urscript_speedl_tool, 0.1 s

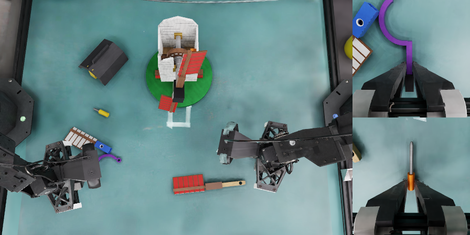R 205 772 63, 7 100 -1, 22 -1 97, 9. L -247 771 26, 23 97 5, 23 0 -97, 8. Camera 786, -2 98 22, 100 2 0

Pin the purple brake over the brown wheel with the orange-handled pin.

speedl(in_tool([0.002, -0.003, -0.015, 0.00, 0.00, 0.00]), a=5) # right
rq_move(255) # right
speedl(in_tool([0.011, -0.008, -0.087, 0.03, -0.02, -0.01]), a=5) # left
rq_move(255) # left
